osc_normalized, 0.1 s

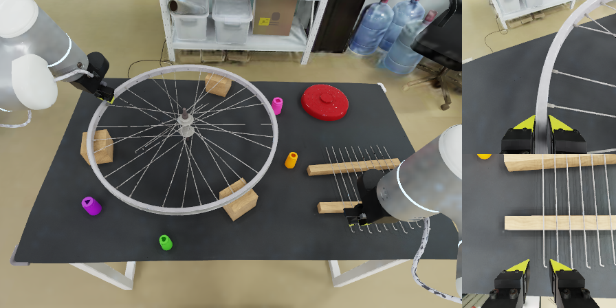R 385 -333 76, 11 1 -99, 4 -100 -1, 24. L 797 388 84, 32 -13 -94, -39 -92 0, 14. Camera 150 15 722, 56 -4 -83, -1 -100 4

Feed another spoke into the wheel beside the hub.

[-0.003, -0.014, -0.007, 0.000, 0.000, 0.000, 0.42, 0.000, 0.000, 0.000, 0.000, 0.000, 0.000, 1.00]
